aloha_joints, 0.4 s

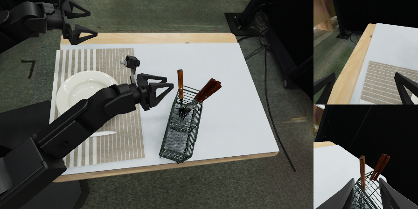R joints -21 0 18 -84 29 -6 21, 591 -101 180, 100 3 0, 2 -85 53, 40. L joints -1 -4 1 114 6 1 -43, 448 217 142, 94 -2 -33, -1 -100 3, 100. Camera 403 -337 650, 26 35 -90, 92 -37 13
[-0.014, -0.069, 0.011, 1.985, 0.107, 0.019, -0.743, 1.00, -0.365, 0.001, 0.310, -1.473, 0.499, -0.110, 0.366, 0.40]

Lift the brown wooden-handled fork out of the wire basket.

[-0.014, -0.069, 0.011, 1.985, 0.107, 0.019, -0.743, 0.99, -0.498, -0.015, 0.316, -1.271, 0.469, -0.120, 0.305, 0.40]
